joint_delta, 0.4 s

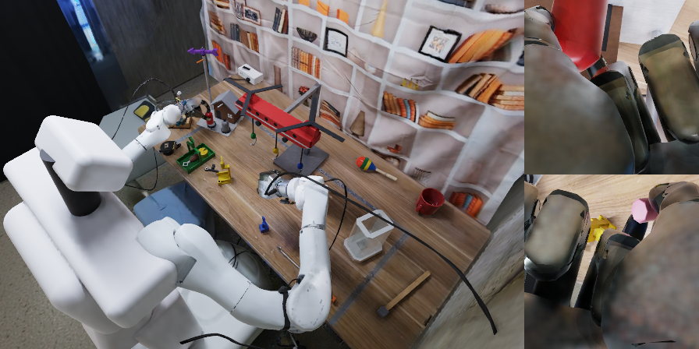R joints -15 -71 -42 -123 -111 50 -45, 453 -94 190, 65 33 -68, 46 -89 1, 11, tips -38 -151 239, -39 -170 239, -18 -139 143, 9 -133 147, 29 -139 138. L joints 63 24 -10 -110 45 38 -27, 578 458 99, 47 -31 -83, 58 82 2, 33, tips -14 153 232, -15 195 232, 1 151 133, 23 148 131, 42 154 122. Camera -56 -562 1185, 42 43 -80, 72 -70 0

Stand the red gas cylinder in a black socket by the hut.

R500500500500500500500489t500500500i500500500r500500500 L473496510551503496521483
